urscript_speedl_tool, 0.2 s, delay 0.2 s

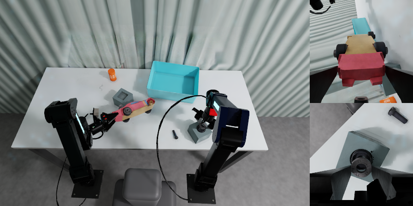R 283 886 433, -1 100 -1, -75 0 67, 37. L -191 866 462, 78 14 61, -26 96 10, 91. Camera 1003, 2 84 54, 100 -2 0

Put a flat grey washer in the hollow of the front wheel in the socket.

speedl(in_tool([0.003, -0.002, 0.003, 0.00, 0.00, 0.00]), a=5) # right
rq_move(255) # right
speedl(in_tool([0.000, 0.000, 0.000, 0.00, 0.00, 0.00]), a=5) # left
rq_move(116) # left
